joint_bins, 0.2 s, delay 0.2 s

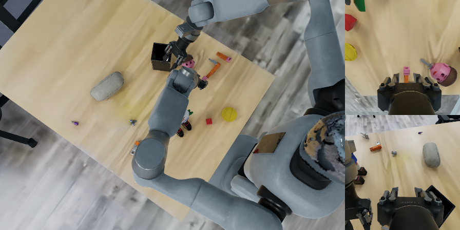R joints -137 -54 67 81 79 -5 -37, 563 -131 151, 17 59 -79, 96 -27 0, 44. L joints -19 -80 86 -81 109 -30 -25, 414 -197 72, -10 -49 -87, 99 -11 -5, 39. Camera 251 250 1356, 14 -18 -97, -82 -57 -1

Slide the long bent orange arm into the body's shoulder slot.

128 128 128 128 128 128 128 113 130 126 129 131 129 129 129 98
